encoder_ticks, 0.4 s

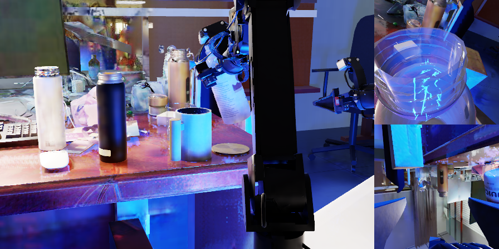R joints -3 3 1 -10 -3 1, 238 -305 99, 97 -1 -24, 1 100 3, 88. L joints -48 112 82 9 -14 -25, 420 -103 176, 77 -51 -37, -40 -85 34, 72. Camera -253 729 296, 67 -71 -23, -73 -69 0
2012,2078,2054,1937,2016,2059,88,1503,3321,2976,2149,1888,1759,72

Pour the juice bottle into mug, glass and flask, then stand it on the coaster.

2012,2078,2054,1937,2016,2059,88,1447,3233,2892,2035,1727,1446,31
